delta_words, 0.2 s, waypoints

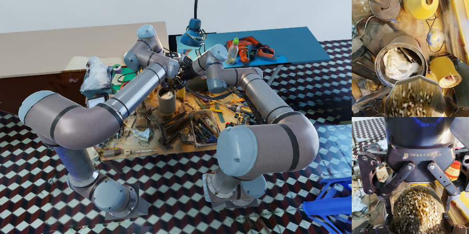R -7 748 655, -61 78 16, 27 1 96, 73. L -30 759 663, 33 94 -9, 26 0 97, 87. Camera 1006, -1 86 50, 100 1 0

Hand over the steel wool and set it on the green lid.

R right 0 tipaway 0 close 22 L right 2 down 2 near 1 tipaway 0 open 1
